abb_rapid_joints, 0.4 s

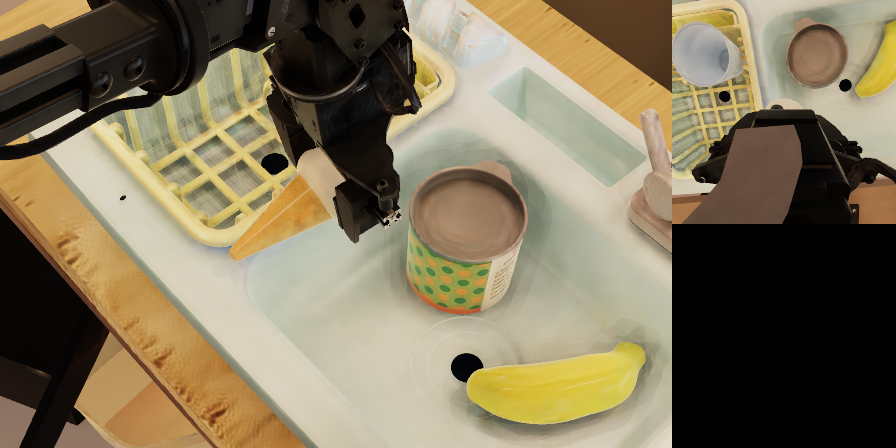R joints 12 -10 23 0 67 15, 275 58 98, 14 3 -99, -7 -100 -4, 41. Camera 73 -207 528, 35 46 -82, 79 -61 0
MoveAbsJ [12.0,-9.9,22.8,0.0,66.9,15.4], vmax, fine, tool0;
g_MoveTo 40.6;

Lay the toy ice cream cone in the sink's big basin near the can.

MoveAbsJ [2.1,-10.9,36.4,3.1,50.8,30.2], vmax, fine, tool0;
g_MoveTo 27.4;
